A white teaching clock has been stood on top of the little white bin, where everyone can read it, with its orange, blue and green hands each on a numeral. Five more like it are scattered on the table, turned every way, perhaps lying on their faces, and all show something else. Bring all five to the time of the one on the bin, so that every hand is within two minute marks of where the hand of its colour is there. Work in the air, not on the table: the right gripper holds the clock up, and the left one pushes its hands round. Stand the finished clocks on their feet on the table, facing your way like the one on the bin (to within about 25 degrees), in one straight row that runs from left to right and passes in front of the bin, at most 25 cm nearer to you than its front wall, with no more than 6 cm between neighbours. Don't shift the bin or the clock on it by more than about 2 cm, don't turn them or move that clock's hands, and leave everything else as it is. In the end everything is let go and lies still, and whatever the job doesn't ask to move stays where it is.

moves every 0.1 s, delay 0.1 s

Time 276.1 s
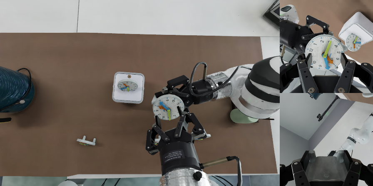C582 R514606255404498471521564426069e599555169 L522598250504574567415538464065e417549143

L504501502
L504502502
L503502502
L503502502
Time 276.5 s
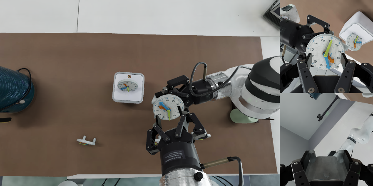C582 R514606255404498471521564426069e599555169 L523597251505574567415538464065e417549144

L502502502
L502502501
L502492491500500500521
L502482482500500500521
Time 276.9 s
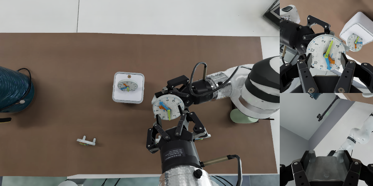C582 R514606255404498471521564426069e599555169 L523598251505574567415538465065e417549144

L513476467500500500520
L519474455500499501508
L522477451500498502500
L524482453500497501500e503502510
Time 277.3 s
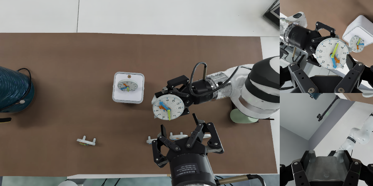C582 R514606255404498471521564426069e599555169 L529592244508574567414539467086e418549144

L516490469500497500500
L509498484498497499500
L502503497497498499500
L498504502498498500500
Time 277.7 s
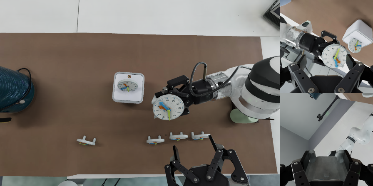C582 R514606255404498471521564426069e599555169 L534588233506573568414539467086e418550144

L498503501
L498501498
L499499496
L499498496
